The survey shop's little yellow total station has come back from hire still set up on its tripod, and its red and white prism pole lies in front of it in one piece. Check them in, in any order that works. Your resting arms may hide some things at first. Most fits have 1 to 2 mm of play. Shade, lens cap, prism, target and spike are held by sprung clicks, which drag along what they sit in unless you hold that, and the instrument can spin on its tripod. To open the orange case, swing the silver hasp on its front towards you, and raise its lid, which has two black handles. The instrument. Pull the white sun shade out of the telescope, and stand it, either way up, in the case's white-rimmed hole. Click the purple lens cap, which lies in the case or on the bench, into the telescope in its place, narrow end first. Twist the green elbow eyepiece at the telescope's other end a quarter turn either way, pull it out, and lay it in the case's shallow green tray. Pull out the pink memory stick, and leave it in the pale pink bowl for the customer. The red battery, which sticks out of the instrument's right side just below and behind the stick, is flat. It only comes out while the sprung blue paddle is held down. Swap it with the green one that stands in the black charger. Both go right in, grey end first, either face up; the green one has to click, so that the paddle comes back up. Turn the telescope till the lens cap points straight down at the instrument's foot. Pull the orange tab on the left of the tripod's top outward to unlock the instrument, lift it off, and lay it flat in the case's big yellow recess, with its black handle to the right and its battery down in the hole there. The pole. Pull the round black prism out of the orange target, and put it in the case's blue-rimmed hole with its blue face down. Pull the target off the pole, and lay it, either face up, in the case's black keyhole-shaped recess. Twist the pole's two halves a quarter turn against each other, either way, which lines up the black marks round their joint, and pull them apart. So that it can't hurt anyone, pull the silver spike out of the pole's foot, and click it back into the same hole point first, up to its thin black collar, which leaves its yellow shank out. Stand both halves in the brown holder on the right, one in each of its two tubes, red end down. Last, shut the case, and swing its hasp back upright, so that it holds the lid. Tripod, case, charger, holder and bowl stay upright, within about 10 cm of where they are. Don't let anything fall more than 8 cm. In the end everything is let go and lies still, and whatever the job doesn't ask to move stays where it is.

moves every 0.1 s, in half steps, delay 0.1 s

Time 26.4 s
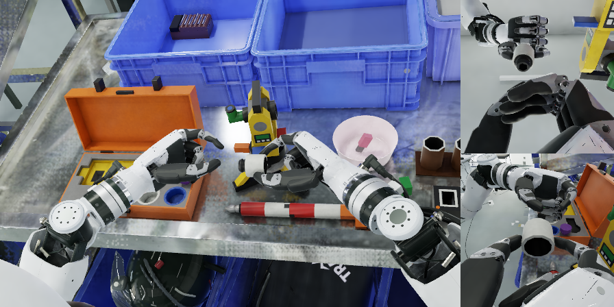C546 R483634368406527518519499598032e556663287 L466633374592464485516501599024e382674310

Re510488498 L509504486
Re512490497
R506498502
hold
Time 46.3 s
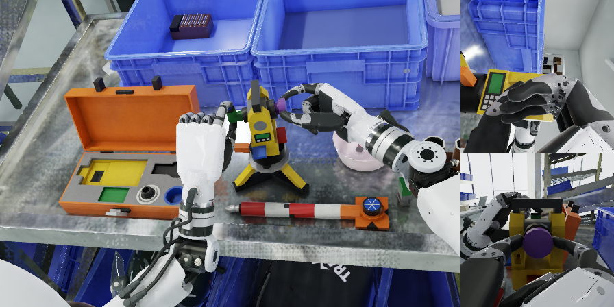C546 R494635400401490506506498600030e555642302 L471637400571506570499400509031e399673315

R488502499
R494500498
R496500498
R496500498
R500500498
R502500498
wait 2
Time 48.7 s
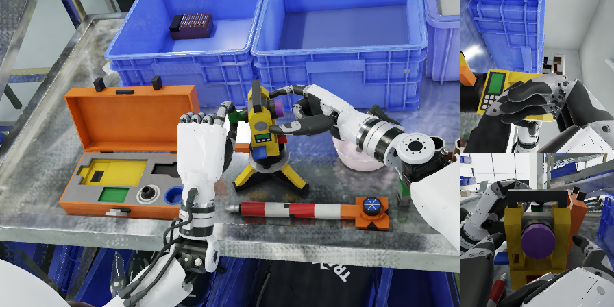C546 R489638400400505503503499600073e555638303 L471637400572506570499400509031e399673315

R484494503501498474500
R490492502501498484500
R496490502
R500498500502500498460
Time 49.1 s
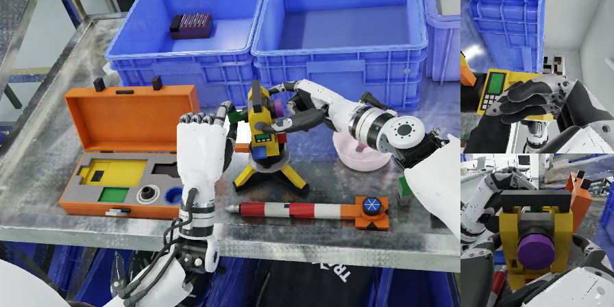C546 R487637400402518502502499600073e555633305 L471637400572506570499400509031e399673315

R500502500500500500460
R500502500500500500460
R500502500500500500460
R500502500500500500460
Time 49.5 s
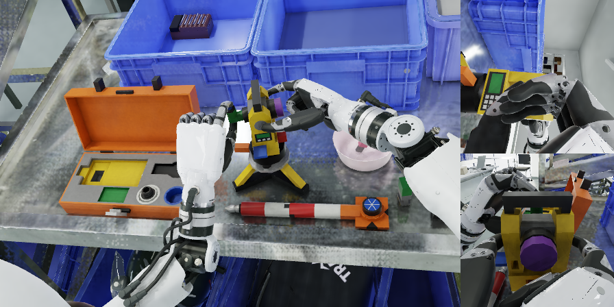C546 R487637400402519502502499600067e555633305 L471637400571506570499400509031e398673315

L500500502478502499490
L500500502456502500490
L500496502450504500490
L500494502450504500490e495478518
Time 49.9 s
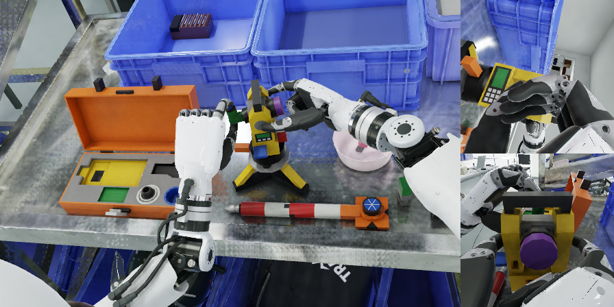C546 R487637400402519502502498600067e555633305 L471637400572517567499403526031e396672316

L500494502448504501490e507476520
L500496502448502499490
L500494504448502501490
L500494504448504501490
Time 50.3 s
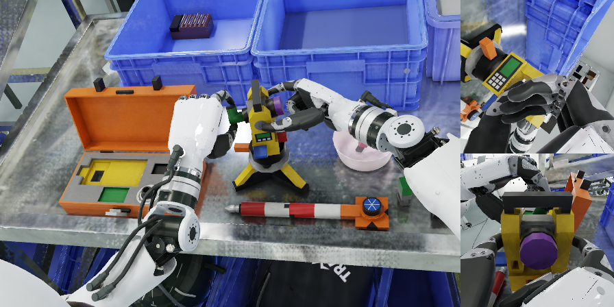C546 R487637400402519502502498600067e555633305 L471637401573543552500423564031e397664322

L500494502448504501490e529450529
L500494504448502501490e539452524
L500496504448502499490
L500494504448502501490
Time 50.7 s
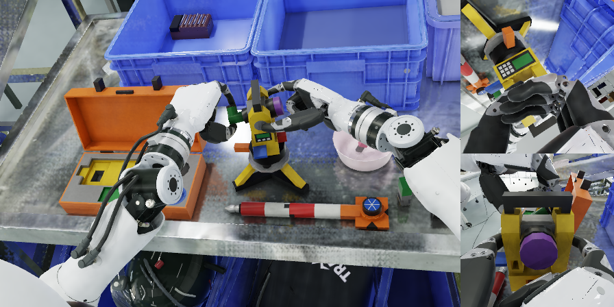C546 R487637400402518502502498600067e555633305 L471637401574560529503453588031e401653328

L500494504448502501490
L500494504448502501490e537424518
L500494504448502501490e541420514
L500494502448502499490
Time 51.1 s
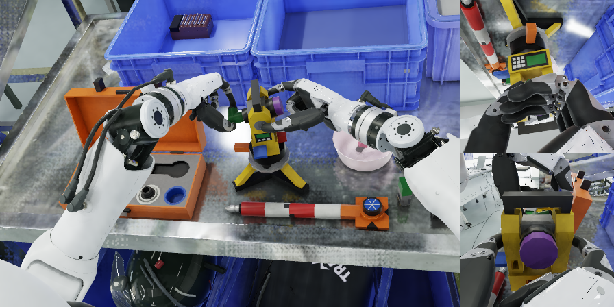C546 R487637400402518502502498600067e555633305 L471638401574567502506491599031e407638333

L500490502472500499490
L500488504494498498490
L494496502
L486498503
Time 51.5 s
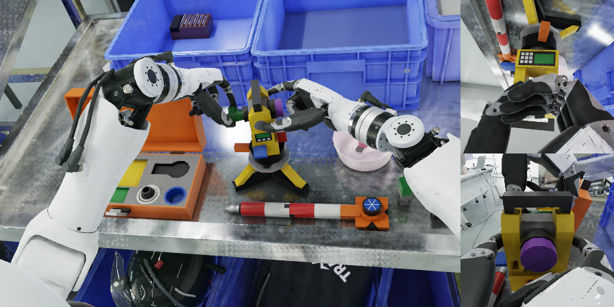C546 R487637400402518502502498600067e555633305 L471637401574566489506509599031e411628334

L474500503
L468502504
L466504504
L466504502
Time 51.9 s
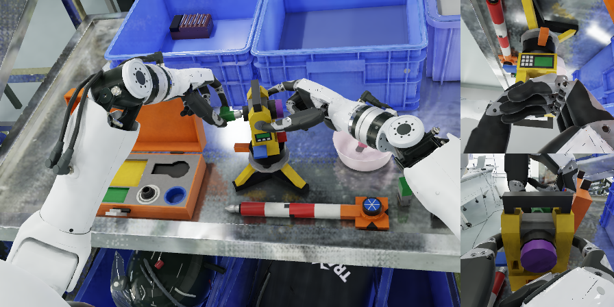C546 R487637400402518502502498600067e555633305 L467636401574566490506508599031e408629334

L478504501e474498501
L492504500e486494501
hold
hold
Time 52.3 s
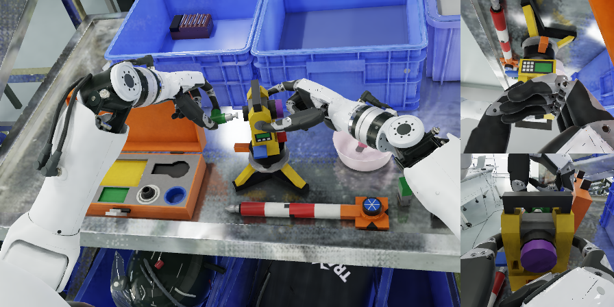C546 R487637400402518502502498600067e555633305 L463637402575566490506509599031e404630334

hold
R500500500500500500519 L462508494502502506490
R500500500500500500519 L423520488502504510490
R500500500500500500516 L389536487503504514490
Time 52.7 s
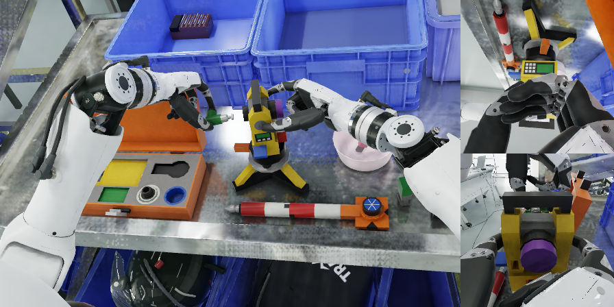C546 R487637400402519502502499600069e555633305 L459637401573568490507507599031e400631334

R500494500502500500505 L379542484503504514490
R522490501 L373542482503504514490
R542486500 L371540480503504514490e388520467
R558484503500502500489 L371540480503504516490e388514459
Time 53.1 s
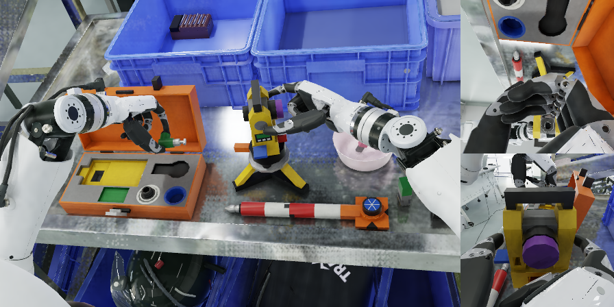C546 R488638400402519501501499600073e555633304 L436644397565575489511505599031e381638330

R556482503500502500489 L367540482505504518490
R538454504502502492467 L375544482505504516490
R520428503503500484471 L377548482503504514490
R494432504505496470463 L417560486500502508490
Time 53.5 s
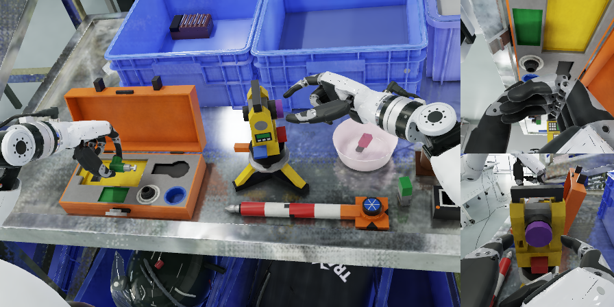C546 R497635400402521501501501600050e557630303 L414650394557582490515502599031e363640323

R478454507504494458476 L456570492
R456484504505494472484 L488550495e481516479
R446500501506496492500 L494520496e490500490
R466518498
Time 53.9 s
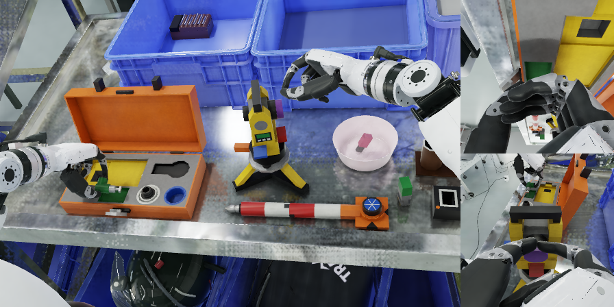C546 R493628401410543499498498600000e554619306 L403661392554584489516503599031e355645315

R488510499
hold
hold
R502510502
R504520502
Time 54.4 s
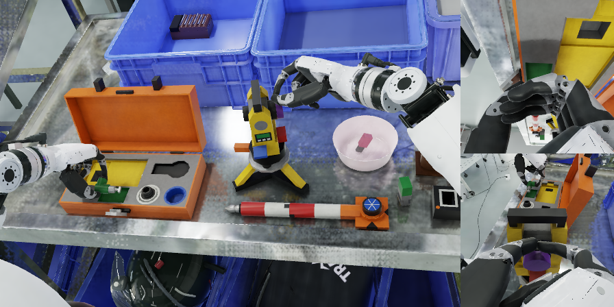C546 R490630400410543498497499600000e553620307 L402661392554584489516503599031e355645315

R506528502
R510528502
R510530500
R508530500
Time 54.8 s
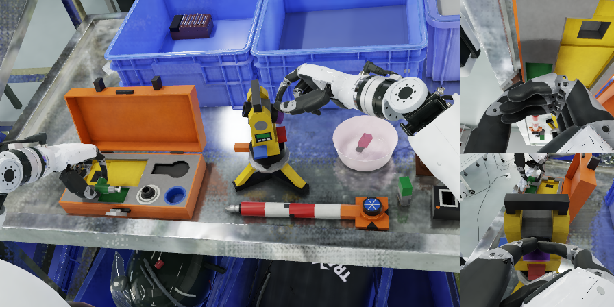C546 R491635401410543498497498600000e554623307 L402661392554584489515503599031e355645315

R502530500
R498528500
R492526500
R486526499e496524502
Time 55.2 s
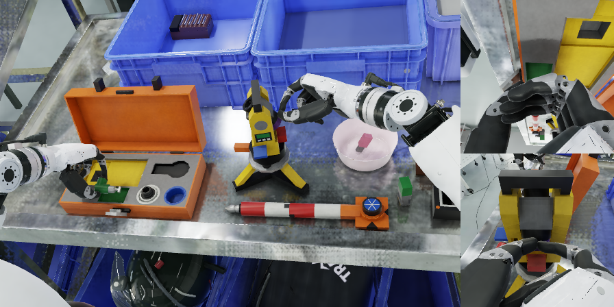C546 R491640401410543499498498600000e554625306 L402661392554584489515503599031e355645315

R478522499e494522502
R474526497
R482514499
R492504498
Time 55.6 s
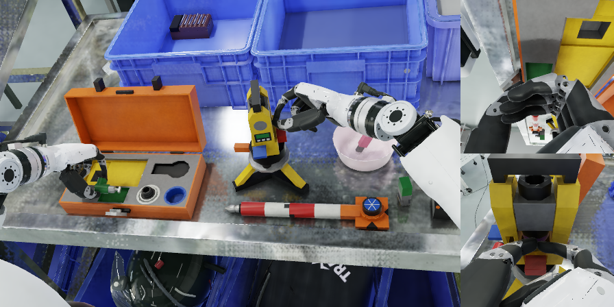C546 R488644401410543499498498600000e553628307 L402661392554584489515503599031e355645315

hold
hold
R524500501
R548500502
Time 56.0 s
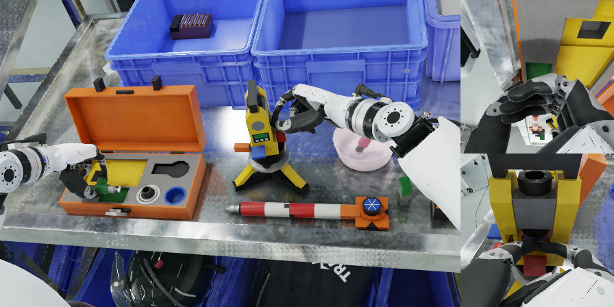C546 R487644401410543499498498600000e553629307 L402661392554584489515503599031e355645315

R542500504
R520498501
hold
hold
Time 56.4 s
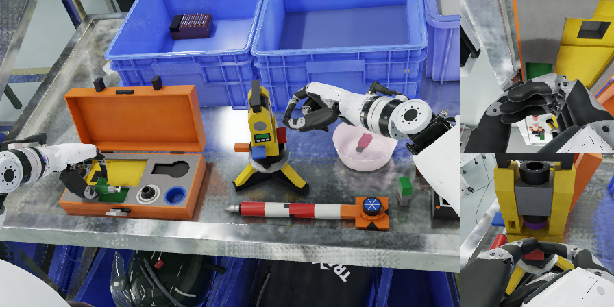C546 R493644401410543499498498600000e554628306 L402661392554584489515503599031e355645315

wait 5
R538506502500500504514 L500506498502496504490
R576512502500500508513 L502510498504494508490
R544528504498504508533 L502522496502498506490
R484538501498504504527 L502530496
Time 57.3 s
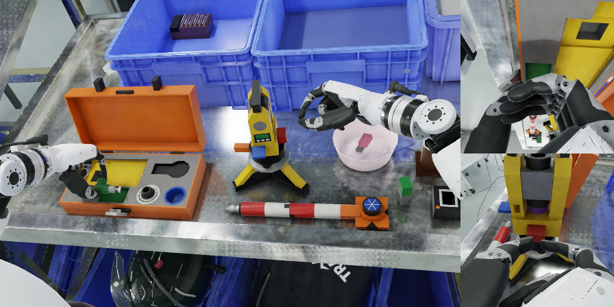C546 R500645401409541498496498600007e555629305 L402661392552585493513501599031e355645315

R468526498498500502516 L500528498
R484512499498498500505 L498522500
L500514500
L500510500
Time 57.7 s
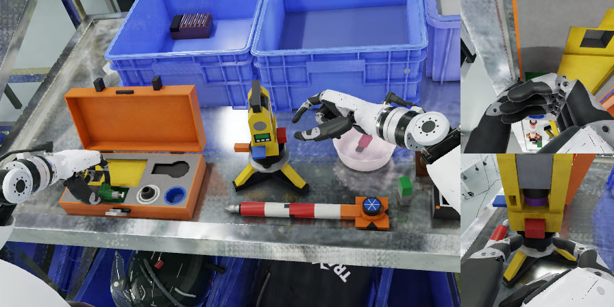C546 R499649401408539499498499600031e555632305 L403665392552585493513501599031e355647314

L500506500500500500516
L500506500500500500516
L500504498500500500514
L500504500500500500505
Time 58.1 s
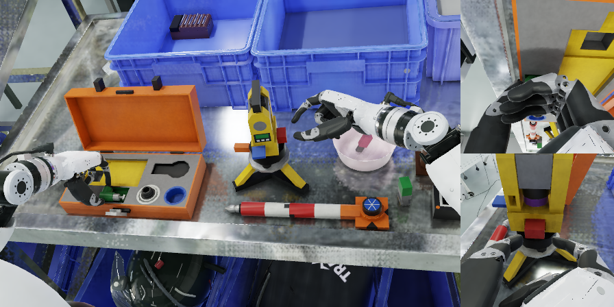C546 R498649401408539499498499600031e555632305 L403666392552585493513501599034e354648313

hold
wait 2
L500502496
L500500494
L502476494
